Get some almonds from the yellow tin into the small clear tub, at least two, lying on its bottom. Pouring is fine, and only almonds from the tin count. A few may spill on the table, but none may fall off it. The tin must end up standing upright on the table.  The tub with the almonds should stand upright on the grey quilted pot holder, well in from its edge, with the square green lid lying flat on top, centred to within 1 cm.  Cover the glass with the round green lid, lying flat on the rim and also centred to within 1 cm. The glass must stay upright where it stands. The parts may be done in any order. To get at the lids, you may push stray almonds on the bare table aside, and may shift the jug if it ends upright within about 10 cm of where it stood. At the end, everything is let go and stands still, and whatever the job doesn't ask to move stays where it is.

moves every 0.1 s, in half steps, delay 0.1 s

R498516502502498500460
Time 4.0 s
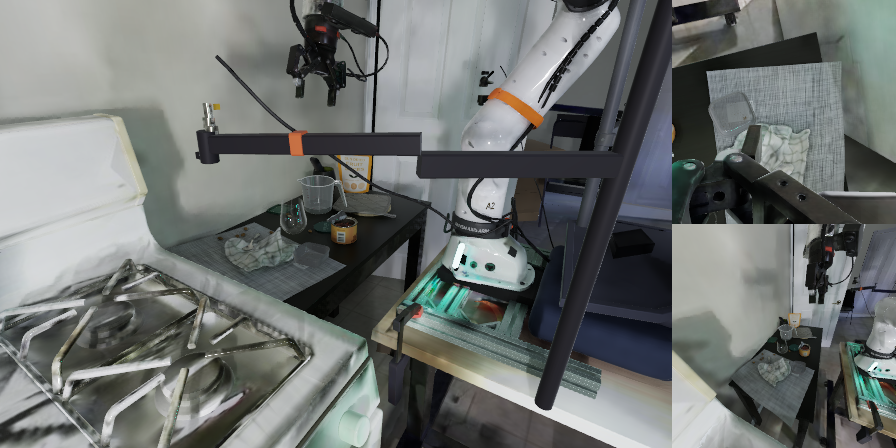C524 R487523468492596472428475436089e607459451

R495532505504496499460
R488568511507492496460
R483600516513488495460
R480632520517484495467
R476654523521480492476
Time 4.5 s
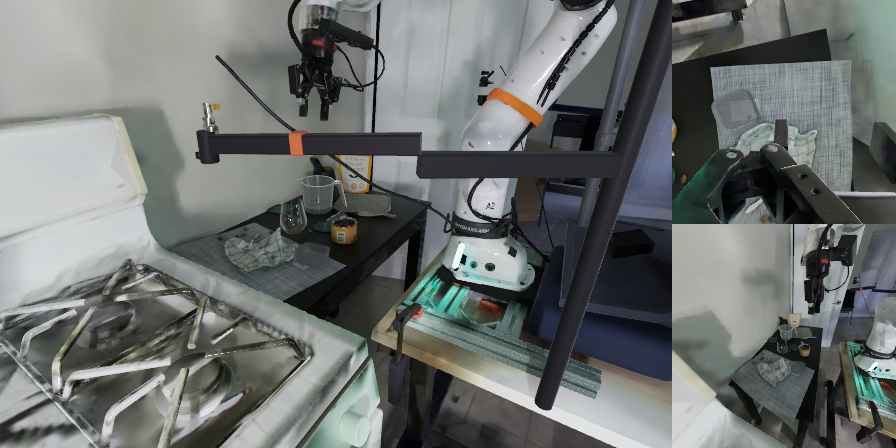C524 R485534470495597476429479432049e603458453

R474664525521478492485
R474666525521478494494
R473666528521478494500
R473664528521478494500
R473664528522478496500
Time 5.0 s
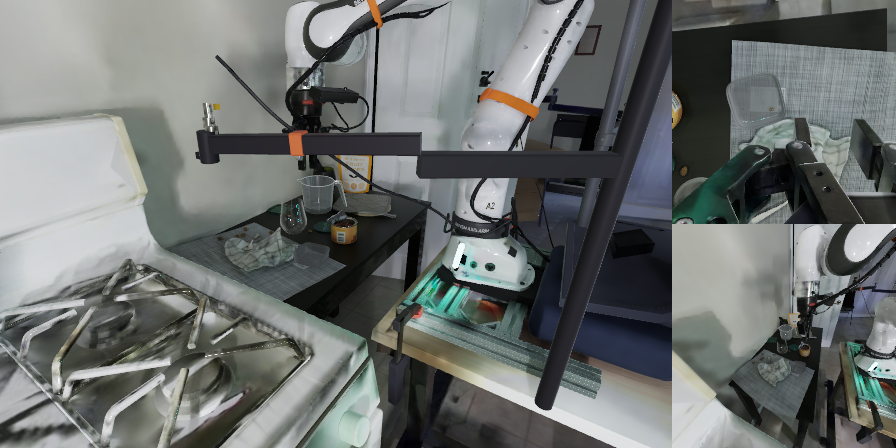C524 R481565474502599489437492422034e588456458

R471664528522478496500
R471662528522480496500
R469660527520482496500
R469642520516486497500
R471624516514490497500
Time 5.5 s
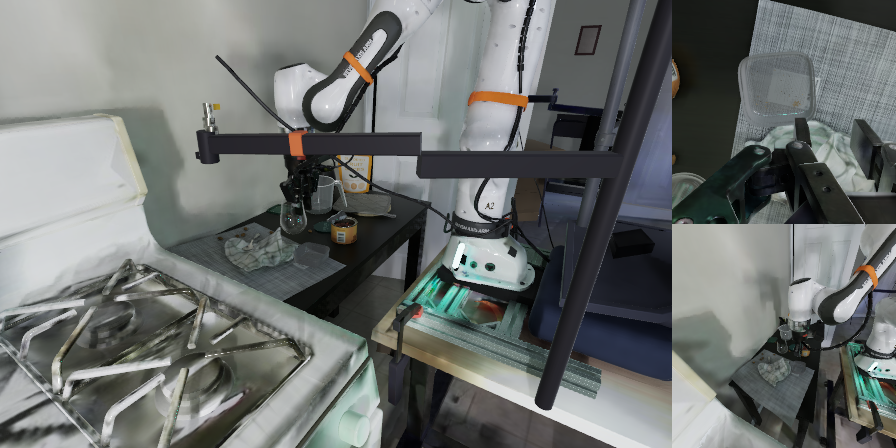C524 R477595479505600504449506414034e569458467

R476588511510494498500
R475556509506496501500
R477526509
R482508510
R485498509
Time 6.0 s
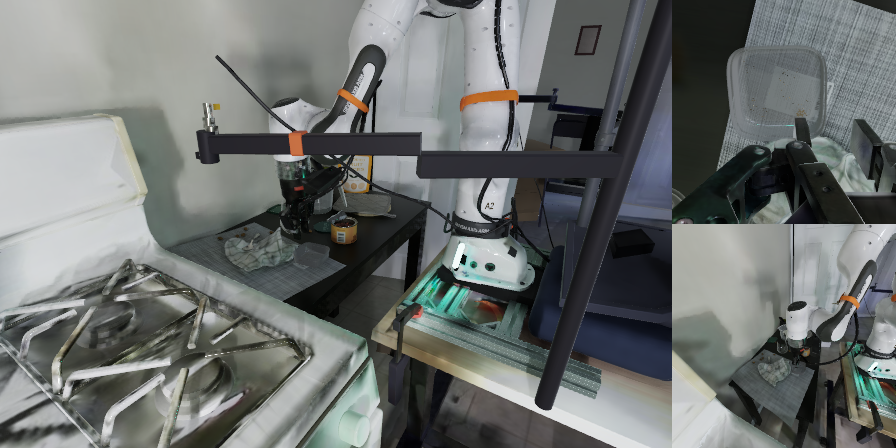C524 R475608480506600507453510412034e556462474

R489494508
R491496508
R494496509
R494496509
R493496507
R493496507
R494496509
R494496509
R493496507
R493496507
R493496507
R494496509
R494496509
R495496507
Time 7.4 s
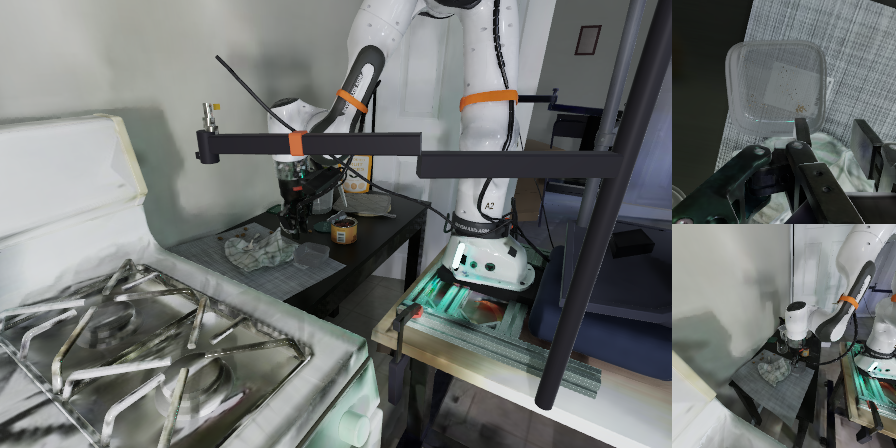C524 R474608480506600508453510412034e556462474

R495498505
R495498505
R495498505
R495498505
R495498505
R497498505
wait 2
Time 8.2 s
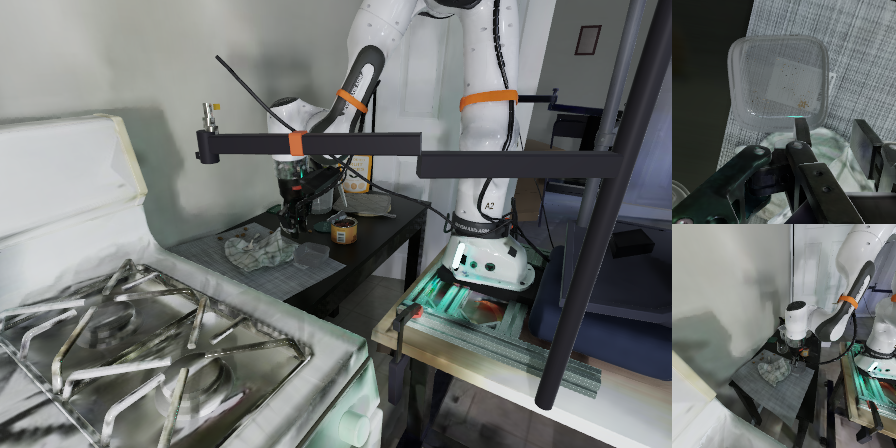C524 R474608481505599509452510413034e555462475

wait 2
R510518490500496500500
R518534480500494500500
R520534480
R521542482
R516544487
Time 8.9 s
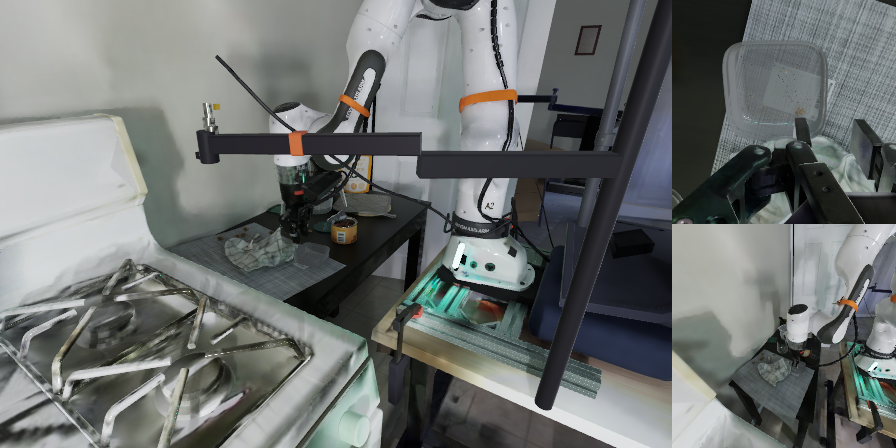C524 R475612479505599509454510412034e554463476

R512544489
R510536490
R509530492
R505526493
R503522495
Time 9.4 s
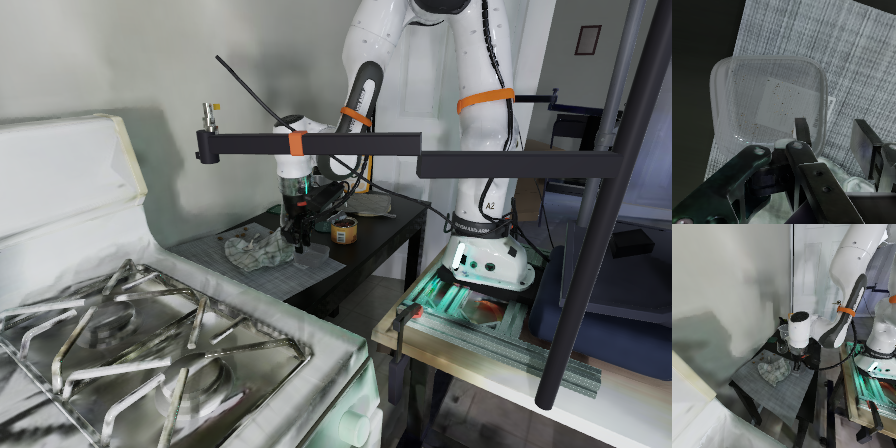C524 R476618478505599509454510412034e549465478

R503522495
R501522496
R501522494
R499518494
R497512495
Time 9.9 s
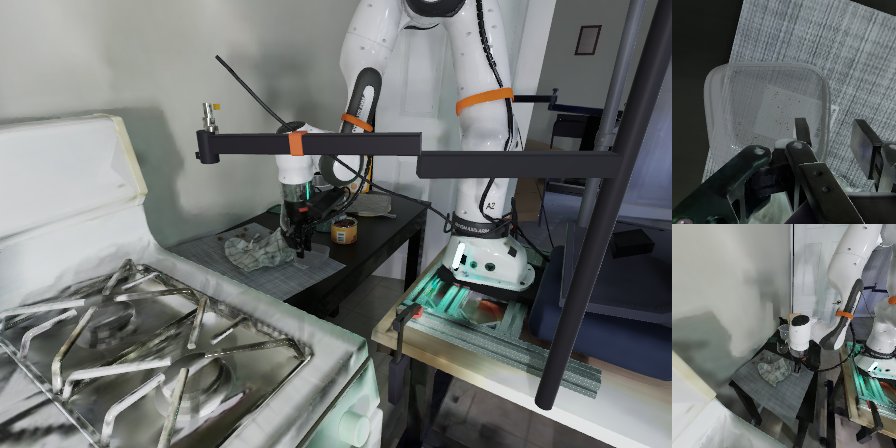C524 R477622478505599509454510412034e547467479

R497508496
R497504496
R497502496
R497502496
R497502496
hold
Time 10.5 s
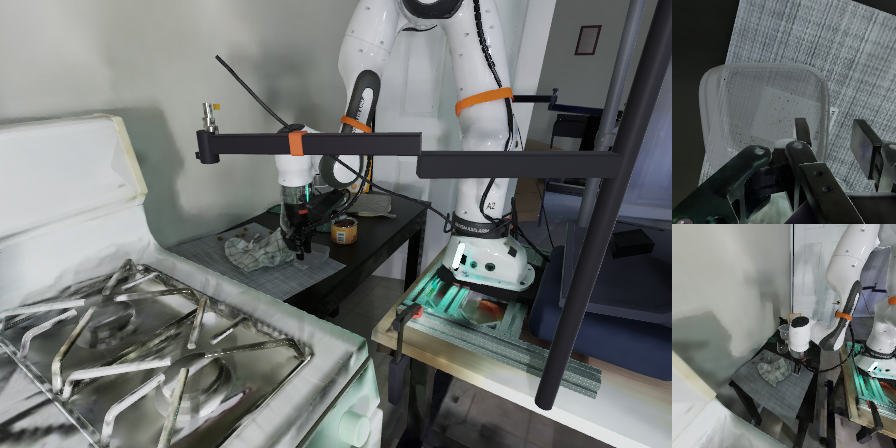C524 R477622478505600509454510412034e546468479

hold
hold
hold
hold
hold
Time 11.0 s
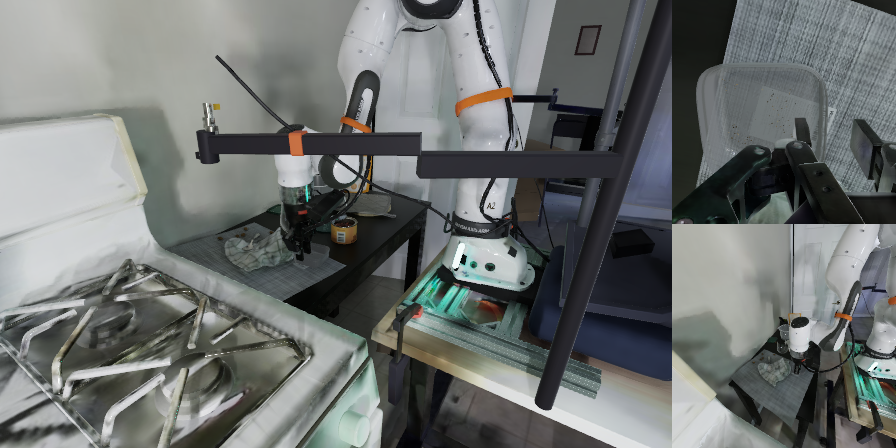C524 R476623478505599509455510412034e546468479

hold
hold
R502500500500498500466
R502500500500498500466
R502500500500498500468
R502500500500500500478
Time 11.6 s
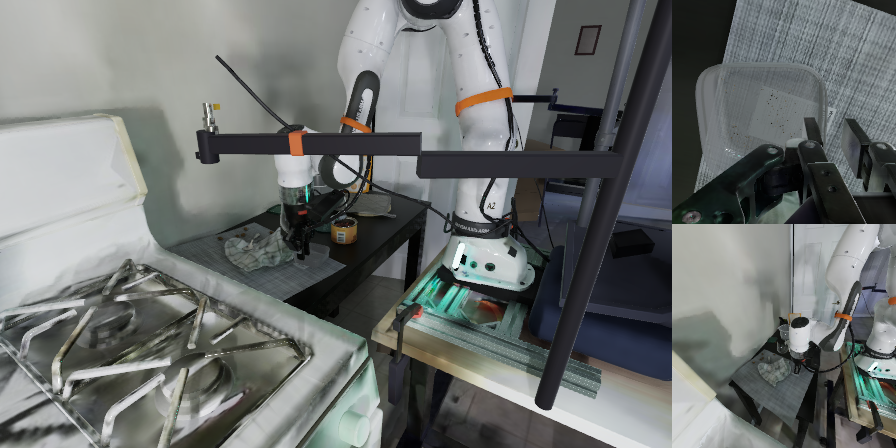C524 R476623478505599509455510411013e546468479

R502500500500500500487
hold
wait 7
R502476500
R502452500
R514416518500508500500
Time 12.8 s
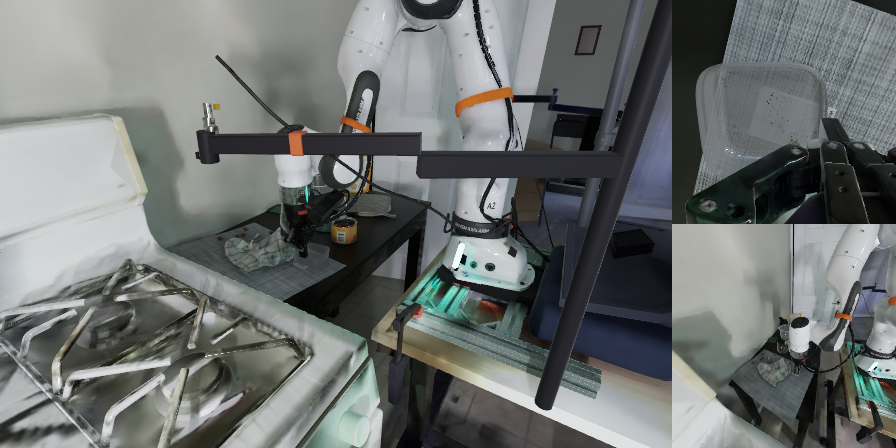C524 R476622478505600509454510412000e548466478

R529384535500512498500
R554368565502522498500
R576362585504528497500
R590366594504532497500
R596372593501532496500
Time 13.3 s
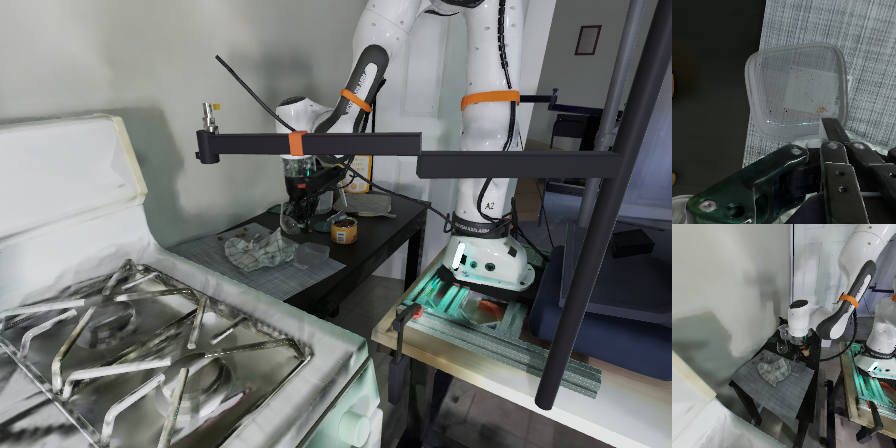C524 R479603488505600507440509420000e562460472

R596380593501534496500
R594386594499534496500
R585412589500534498500
R574434583498534498500
R565456571498530498500
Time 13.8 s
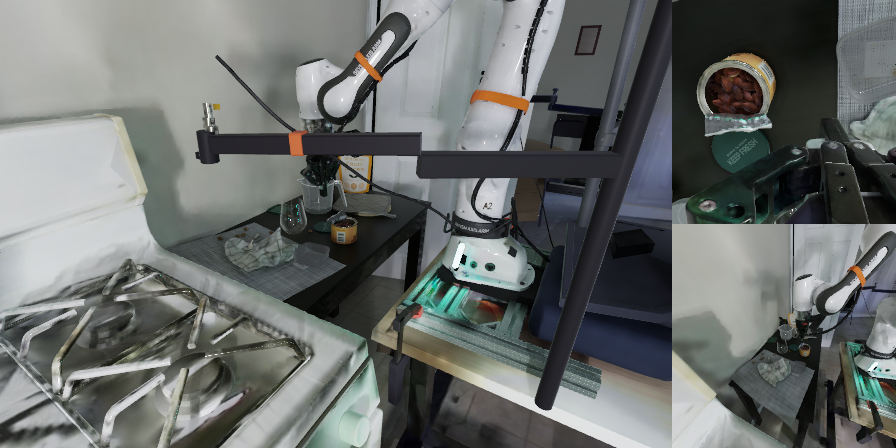C524 R492585507507599508423510438000e580456465

R557474570495532497500
R553484571495534497500
R547490572495534497500
R544490577495536497500
R540490580495536497500
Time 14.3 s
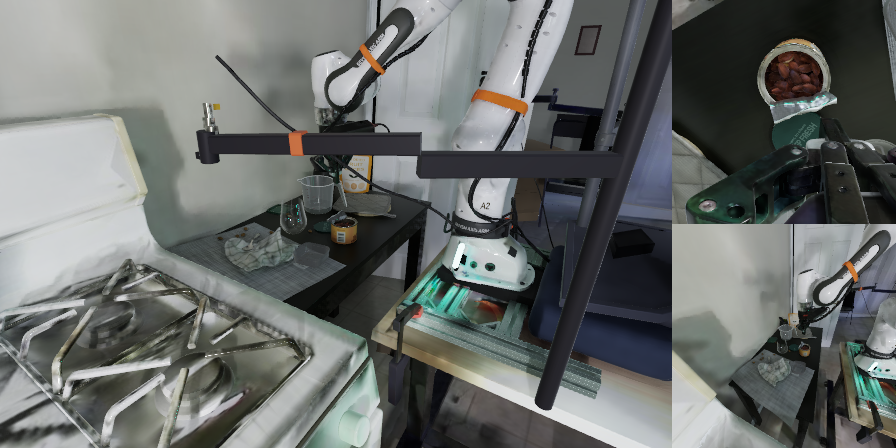C524 R501582522507600506411509455000e583456465

R536492580495536495500
R533496585495536495500
R534498587495536495500
R532500588496534493500
R534500589496534493500
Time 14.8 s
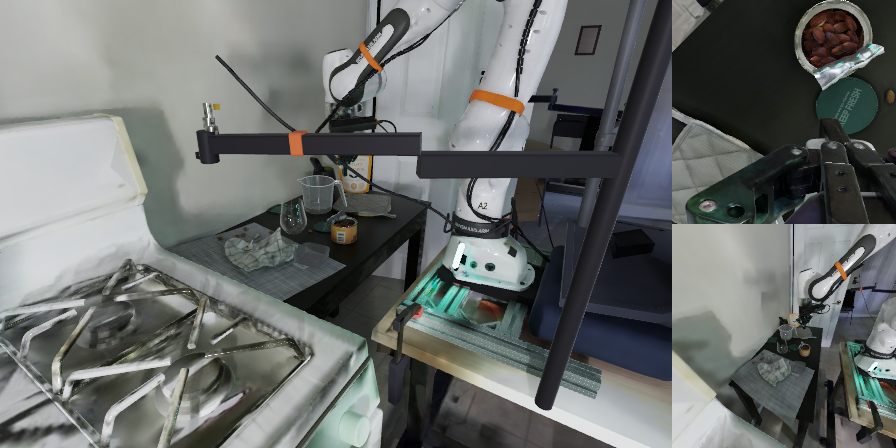C524 R507581538507600504403508477000e581456469

R532500591495536493500
R532500590495534495500
R532504591495536495500
R530510592495536495500
R527512584495534495500
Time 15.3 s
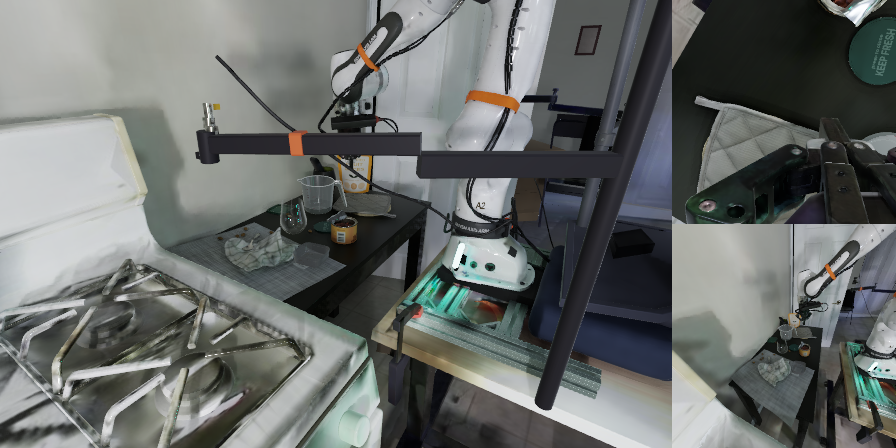C524 R513582555508600502400508500000e577457477

R522524581495532493500
R518534582495530493500
R515542585495530495500
R510534563493522495500
R504542562495520497500
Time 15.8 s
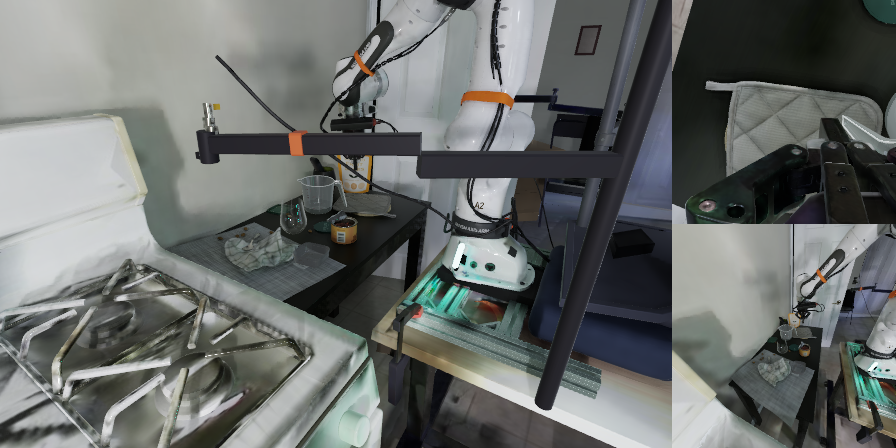C524 R517587569509600500402509519000e571460487

R501548565495522497500
R500556571496524499500
R498546560496518501500
R498552564496520501500
R497556568496522503500
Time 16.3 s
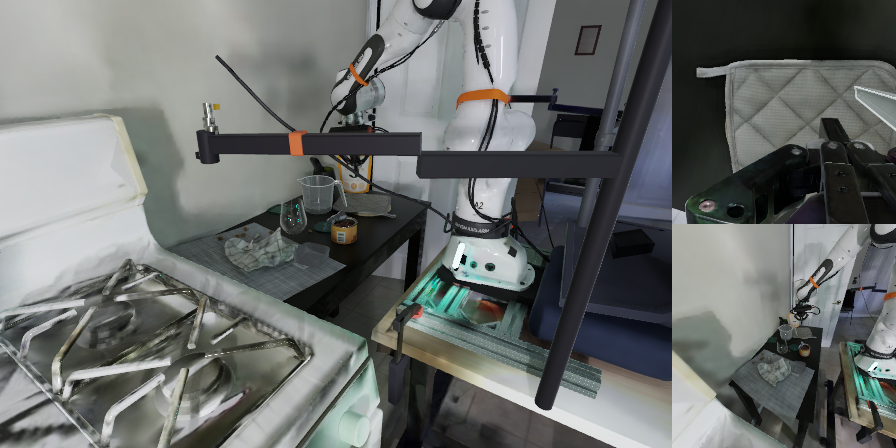C524 R518596580511599498406511531000e566465498

R496560574496526503500
R493548558496520503500
R493554558496522503500
R490552555496522503500
R492550551497522505500
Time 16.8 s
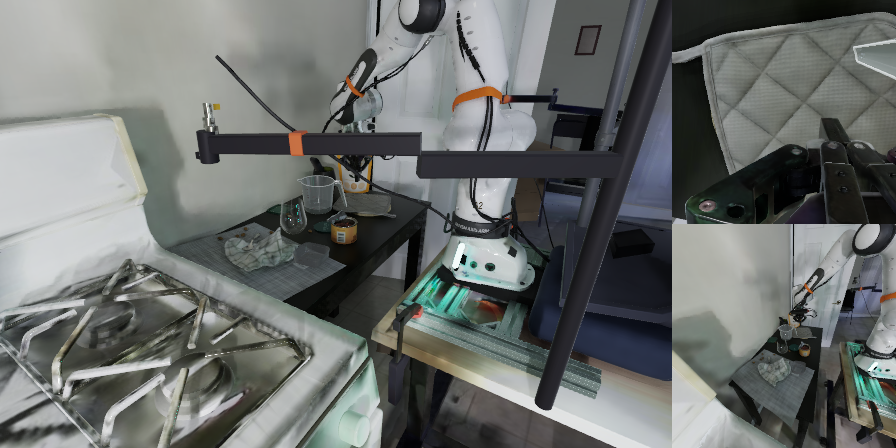C524 R519605590511599497411511543000e561472507

R492552540495516505500
R493550528495510505500
R494544520495506505500
R492532512497504505500
R491524508497502505500
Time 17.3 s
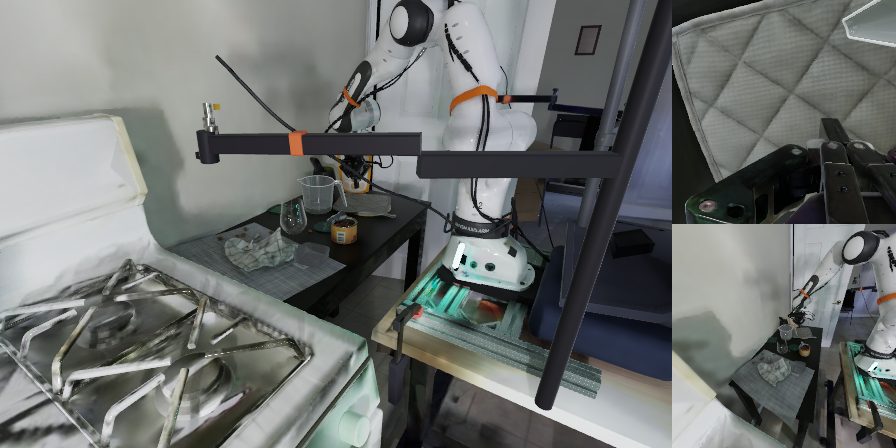C524 R519613595511599496413511548000e557477513

R493520504497502505500
R495520503497502505500
R494522501495502503500
R494524501495502503500
R494522501497502505500
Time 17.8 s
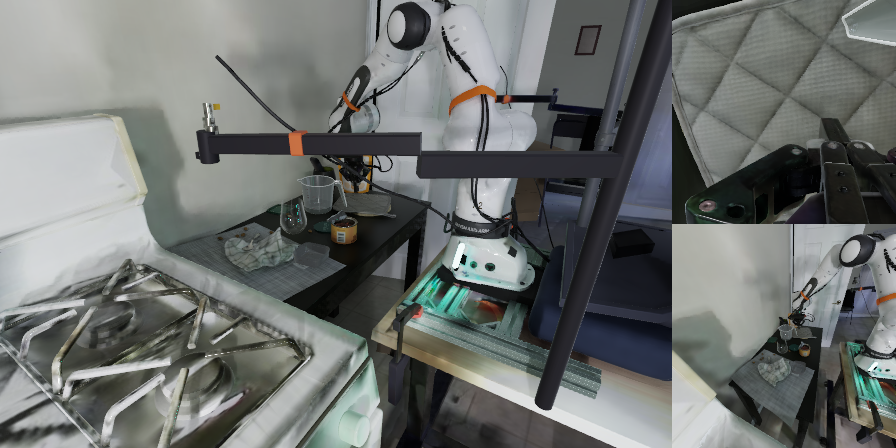C524 R519616595511599496413511548000e556479515

R495516503497502505500
R494510501497502505500
R496506501497504505500
R496504501497504505500
R496504501495502505500
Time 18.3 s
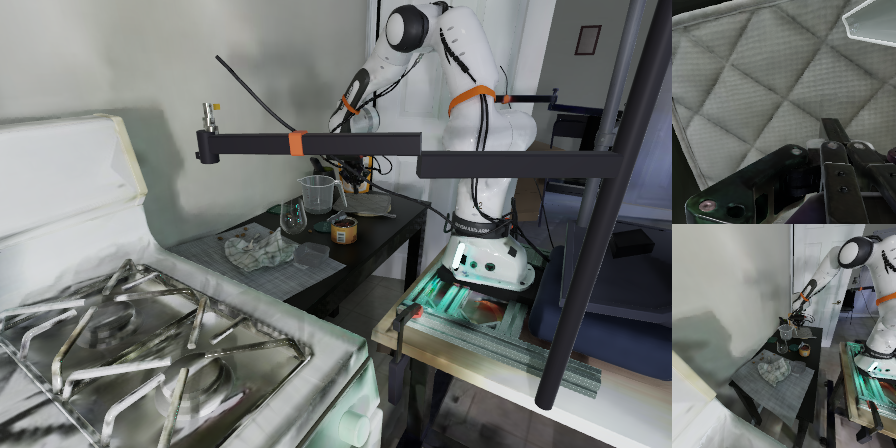C524 R518618596511599497413511548000e556480516

R496504499495502503500
R496504499495502503500
R496504499495502503500
R496504499495502503500
R496502499495502503500
R498502498495502503500
hold
R501500496
R501500494
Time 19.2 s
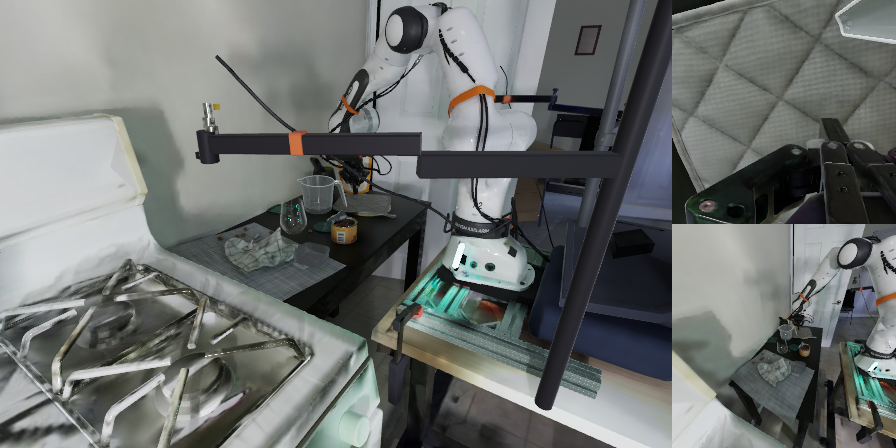C524 R518619596510599496414510550000e556481516

R499500494
R499500494
R499498494
R499498494
R499498494
R499498494
R499498494
R501498494
R501500496
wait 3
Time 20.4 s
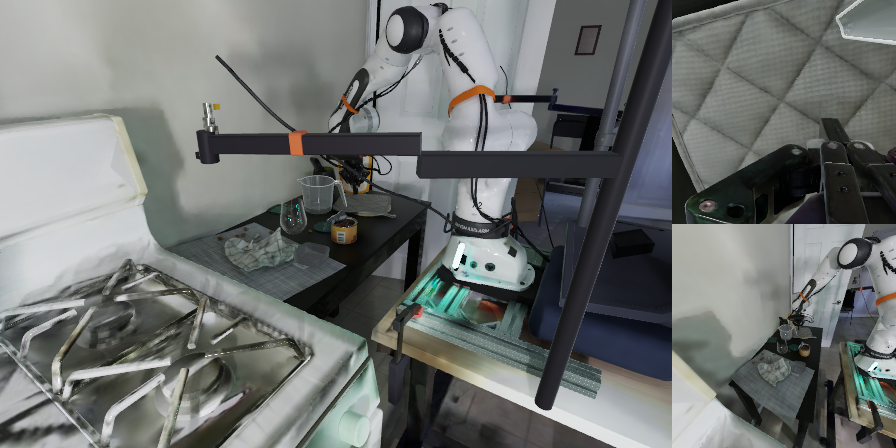C524 R518618596509599495414511550000e556481516

hold
hold
hold
hold
hold
R497478496500498500534
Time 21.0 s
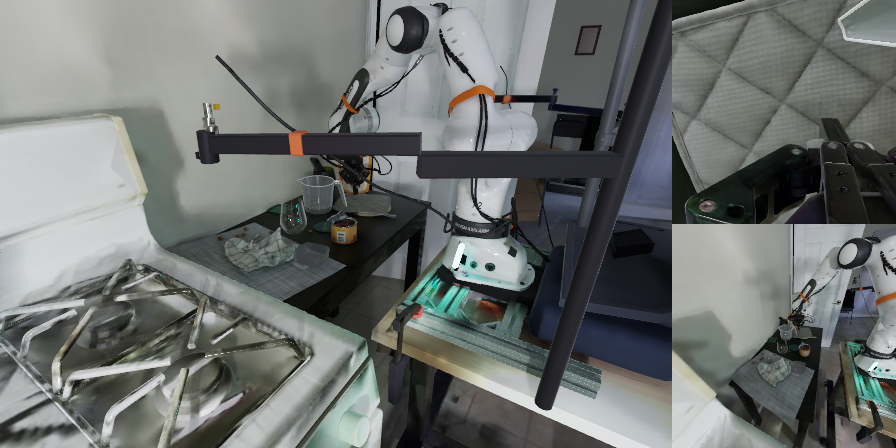C524 R518618596509599494414511549000e557480516

R496456493500496500534
R495412483502494500531
R493370475502492500522
R488340451502488500514
R486324431502484500505
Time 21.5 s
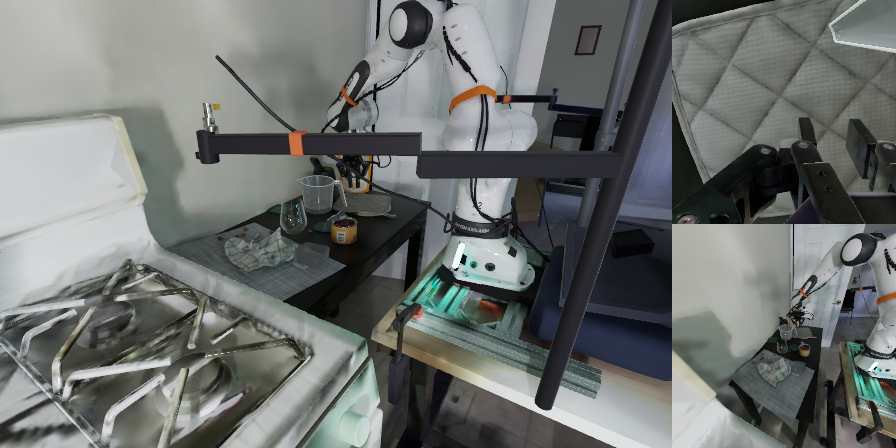C524 R515606595509599494412511546034e559476511

R476360389504464499500
R469404353504446499500
R465452325504434497500
R467482315503432495500
R468494317505430497500
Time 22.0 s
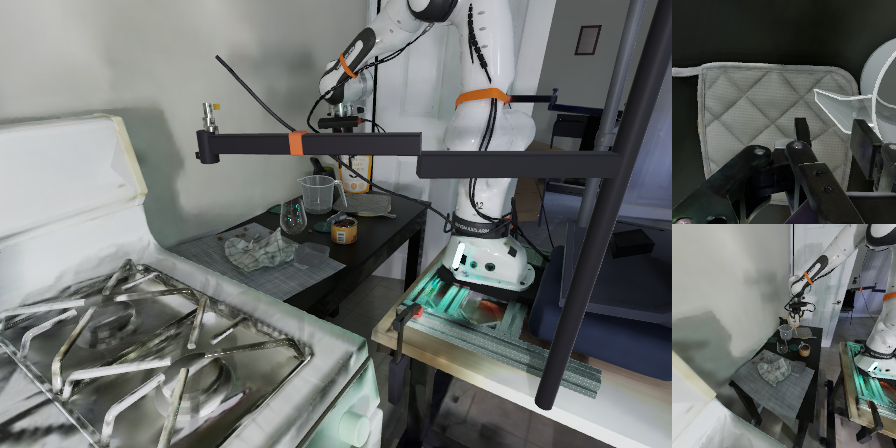C524 R505587572510599494402511516034e565464495

R467496325508430500500
R467494331511430502500
R465492336511432504500
R464492336509432504500
R462492338509430504500
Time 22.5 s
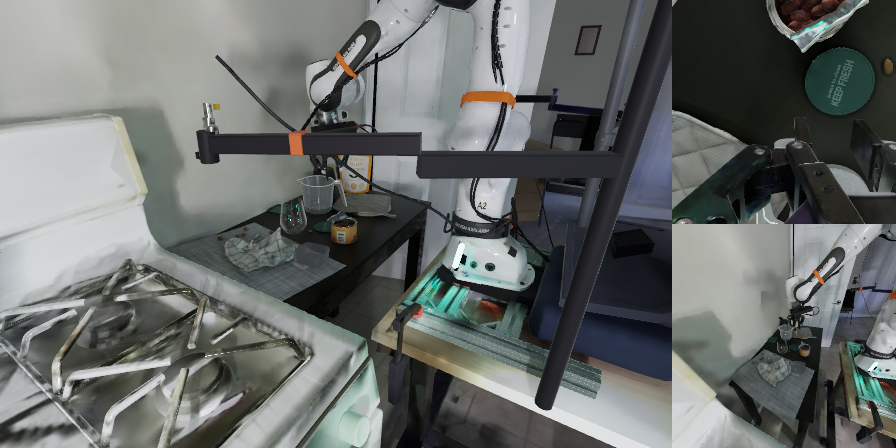C524 R494588539512599498405511472034e568459481

R461502343509430506500
R459512345509430506500
R462536350507434507500
R462556359507436507500
R461574365507438507500
